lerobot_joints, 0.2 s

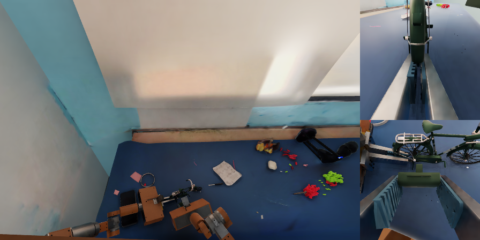R joints 98 -97 -124 -79 -9 55 15, 350 -7 93, 52 22 -82, 39 -92 0, 41. L joints -96 -84 146 -38 22 -38 -22, 402 60 24, 37 -86 -34, -92 -39 0, 4. Torso joints 392. Base. Camera 60 1 953, 71 2 -71, 3 -100 0
{"right_j1.pos": 97.7, "right_j2.pos": -96.9, "right_j3.pos": -124.5, "right_j4.pos": -78.7, "right_j5.pos": -9.5, "right_j6.pos": 55.1, "right_j7.pos": 14.7, "right_grip.pos": 47, "left_j1.pos": -95.6, "left_j2.pos": -83.8, "left_j3.pos": 145.8, "left_j4.pos": -37.6, "left_j5.pos": 22.1, "left_j6.pos": -37.8, "left_j7.pos": -21.6, "left_grip.pos": 4, "t1.pos": 391.9, "forward.pos": 0.0, "left.pos": 0.0, "turn_left.pos": 0.0}

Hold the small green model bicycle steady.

{"right_j1.pos": 98.7, "right_j2.pos": -98.7, "right_j3.pos": -124.7, "right_j4.pos": -76.3, "right_j5.pos": -10.6, "right_j6.pos": 54.7, "right_j7.pos": 15.5, "right_grip.pos": 40, "left_j1.pos": -95.6, "left_j2.pos": -83.8, "left_j3.pos": 145.8, "left_j4.pos": -37.6, "left_j5.pos": 22.1, "left_j6.pos": -37.8, "left_j7.pos": -21.6, "left_grip.pos": 0, "t1.pos": 391.9, "forward.pos": -0.2, "left.pos": -0.1, "turn_left.pos": 0.0}
